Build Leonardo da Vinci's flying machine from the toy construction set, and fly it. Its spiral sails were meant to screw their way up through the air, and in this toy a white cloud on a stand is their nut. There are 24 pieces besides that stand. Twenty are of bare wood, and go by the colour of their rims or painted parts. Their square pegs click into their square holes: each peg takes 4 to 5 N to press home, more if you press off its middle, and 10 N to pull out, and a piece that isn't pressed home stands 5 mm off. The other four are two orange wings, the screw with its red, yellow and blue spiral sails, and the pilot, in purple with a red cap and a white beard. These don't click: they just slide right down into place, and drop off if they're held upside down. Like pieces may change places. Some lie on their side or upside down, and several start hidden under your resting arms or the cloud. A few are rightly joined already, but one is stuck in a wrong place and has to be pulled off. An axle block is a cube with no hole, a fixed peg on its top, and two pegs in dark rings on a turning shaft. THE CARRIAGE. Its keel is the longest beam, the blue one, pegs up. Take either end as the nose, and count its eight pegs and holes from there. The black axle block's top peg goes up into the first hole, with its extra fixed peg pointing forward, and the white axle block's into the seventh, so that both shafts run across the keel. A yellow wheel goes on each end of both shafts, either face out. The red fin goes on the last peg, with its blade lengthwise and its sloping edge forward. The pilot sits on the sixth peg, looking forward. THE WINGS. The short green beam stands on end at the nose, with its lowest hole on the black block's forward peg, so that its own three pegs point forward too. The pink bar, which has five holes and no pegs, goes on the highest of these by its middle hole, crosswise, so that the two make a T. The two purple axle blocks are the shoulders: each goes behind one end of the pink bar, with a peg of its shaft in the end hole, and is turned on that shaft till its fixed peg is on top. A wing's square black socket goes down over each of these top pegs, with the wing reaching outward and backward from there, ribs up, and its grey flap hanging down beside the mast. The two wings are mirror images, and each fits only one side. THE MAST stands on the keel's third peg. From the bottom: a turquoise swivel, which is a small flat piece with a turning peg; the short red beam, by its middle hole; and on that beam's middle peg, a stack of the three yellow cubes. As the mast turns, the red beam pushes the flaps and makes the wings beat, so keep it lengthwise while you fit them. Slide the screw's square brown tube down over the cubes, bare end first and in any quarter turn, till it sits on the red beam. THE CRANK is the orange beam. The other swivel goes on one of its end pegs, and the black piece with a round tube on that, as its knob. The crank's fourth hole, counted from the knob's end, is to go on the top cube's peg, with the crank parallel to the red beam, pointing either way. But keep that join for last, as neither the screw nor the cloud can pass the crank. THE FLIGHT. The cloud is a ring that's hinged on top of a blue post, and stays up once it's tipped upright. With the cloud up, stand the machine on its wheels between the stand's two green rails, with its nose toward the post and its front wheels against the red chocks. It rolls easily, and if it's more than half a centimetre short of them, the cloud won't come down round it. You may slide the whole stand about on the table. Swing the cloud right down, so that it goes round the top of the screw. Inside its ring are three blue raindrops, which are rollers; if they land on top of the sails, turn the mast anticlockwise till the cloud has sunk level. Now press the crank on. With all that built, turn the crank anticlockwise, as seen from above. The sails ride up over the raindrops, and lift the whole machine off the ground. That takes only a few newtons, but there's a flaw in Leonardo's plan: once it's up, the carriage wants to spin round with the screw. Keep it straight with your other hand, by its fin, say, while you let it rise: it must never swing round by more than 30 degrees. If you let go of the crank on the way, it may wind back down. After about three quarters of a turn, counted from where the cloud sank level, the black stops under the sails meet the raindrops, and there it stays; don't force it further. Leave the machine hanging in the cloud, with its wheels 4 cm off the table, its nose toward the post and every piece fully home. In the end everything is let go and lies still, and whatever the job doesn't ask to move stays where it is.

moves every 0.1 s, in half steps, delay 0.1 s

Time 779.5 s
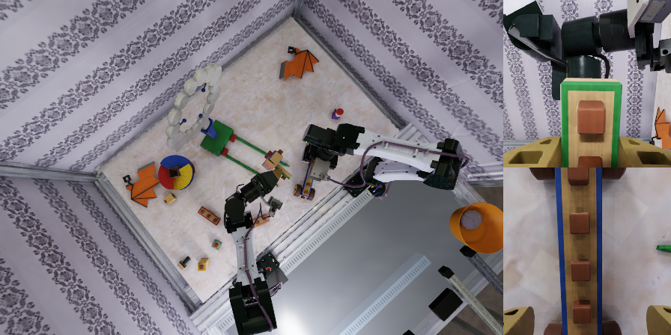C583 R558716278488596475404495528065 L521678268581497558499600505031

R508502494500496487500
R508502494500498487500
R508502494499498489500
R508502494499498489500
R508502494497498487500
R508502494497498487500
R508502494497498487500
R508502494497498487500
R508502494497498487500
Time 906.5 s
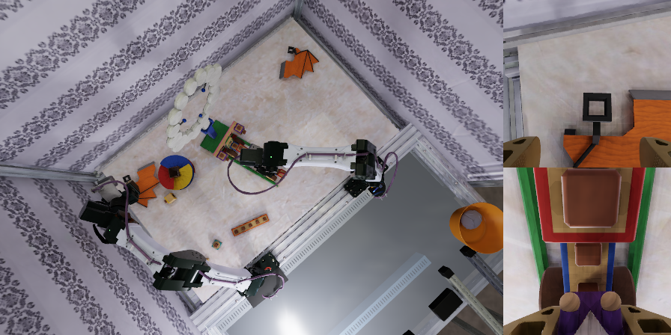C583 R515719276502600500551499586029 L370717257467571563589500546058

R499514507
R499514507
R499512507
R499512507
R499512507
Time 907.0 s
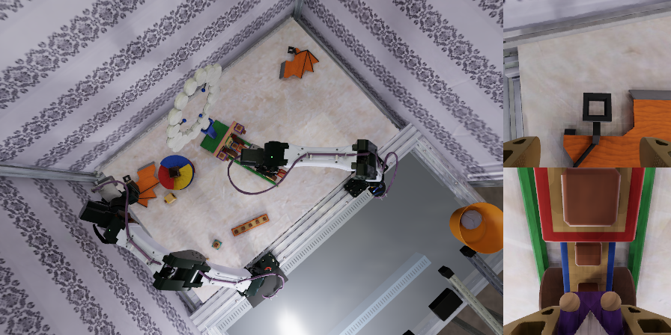C583 R515719276501600500551499586029 L370717257467571563589500546058

R499512507
R499512507
R499512507
R498512506
R494512508
R487512510500502506490
R483512511500502506490
R477510512501502508490
R473510511502502510490
R468508513501502511490
R463508513501502514490
R459508515503502515490
R454506514501502517490
R447506516503502518490
R457506514503502515490
R470508511501502511490
R479506509501502508490
R481506510499502507490
R486508507500502506490
R492508506500502503490
R499510504500502500490
R502510504
R502510507
R502510507
R502510507
R502510507
R502510507
R501510508
R501510508
R501510508
R506512508500502497490
R511512509498502496490
R515512510500502494490
R519512511499502492490
R522514508499502492490
R527514505501502490490
R530514507499502489490
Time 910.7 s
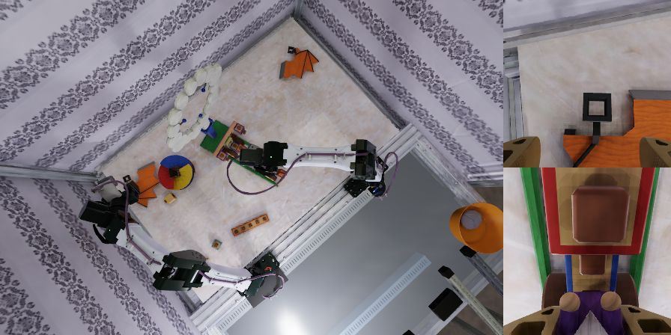C583 R514720276501600501551499586029 L370717257467571563589500546058

R531512510499502489490
R529502512501502490490
R534502510502502488490
R525500511502504491490
R518500510502504494490
R511500509501502496490
R511500509
R505498509500502500490
R499498507
R492496506500502503490
R489496507500502506490
R491496508
R489496509
R491496508
R492496509
R492496509
R492496509
R494496508
R492496509
R492496506
R492496506
R492496506
R492496506
R492496506
R492496506
R492496506
R493496505
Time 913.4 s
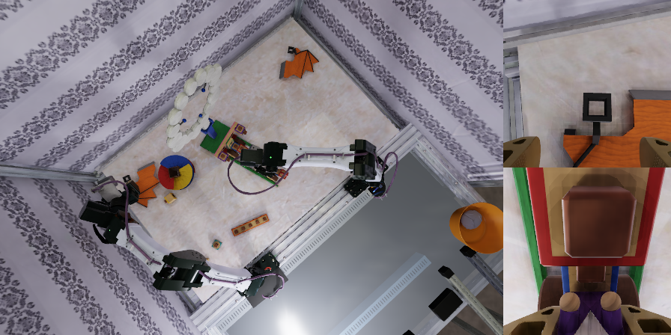C583 R515722276502600500550499586029 L370717257467571563589500546058

R496496505
R499496502
hold
R502496501
R502496501
R502496501
R502496501
R502496501
R502496501
R503500500500502503490
R503504500
R506508500
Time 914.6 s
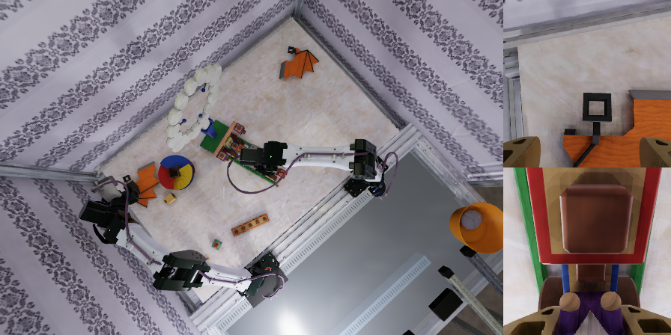C583 R514722277500600500551500586029 L370717257467571563589500546058

R506508500
R506512500
R507516498
R507514498
R507514498
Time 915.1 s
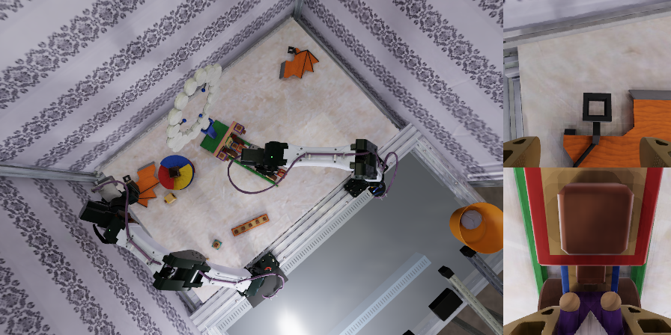C583 R514722277499600500551500586029 L370717257467571563589500546058

R506510500
R504508501
R503504500500502500490
R503502500500502503490
hold
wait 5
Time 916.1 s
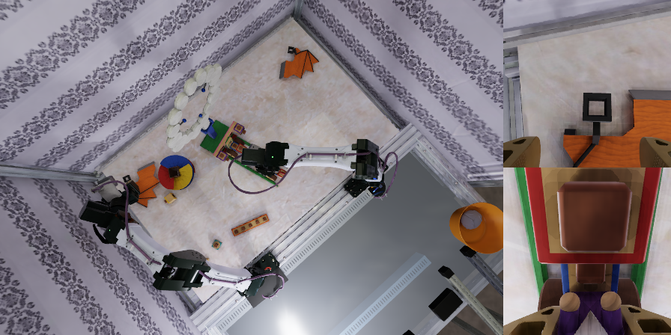C583 R514722277498600500551501586029 L370717257467571563589499546058

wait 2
L500510516501502498500
R503504500 L501520527
R503504500 L500526537503504500500
L496536539
L493538533
L487532525
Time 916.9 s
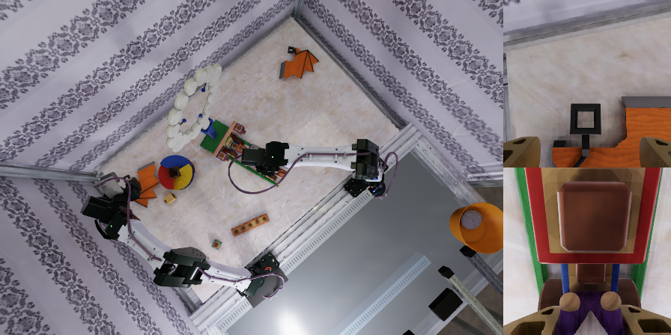C583 R514722277498600500551501586029 L371720262469571564590499544058

L483522520
L483514517
L486516520
L489522519
L489526522
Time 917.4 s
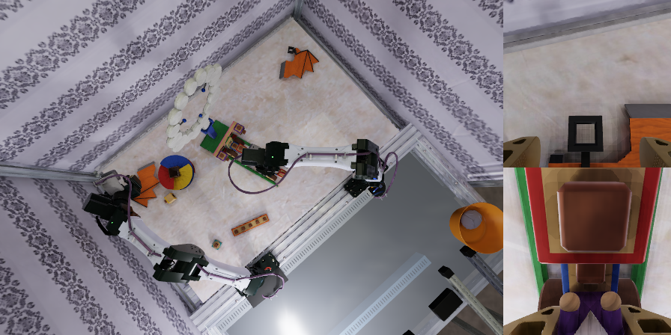C583 R514722277498600500551501586029 L370721264469570564590499544058

L490524518
L491520511
L492516506
L492514506
L492514506
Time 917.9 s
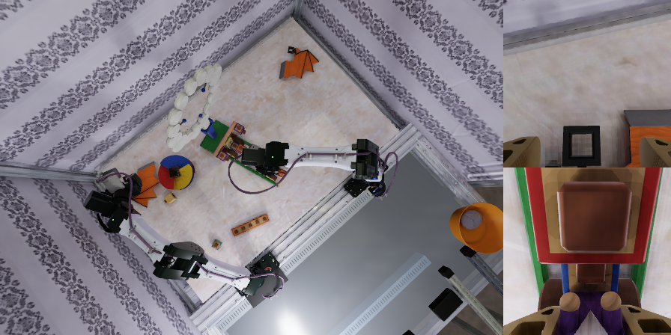C583 R514722277498600500551501586029 L369723265469570564590499543058

L492514506
L492512506
L493512505
L495510503
L495504503
L495502503
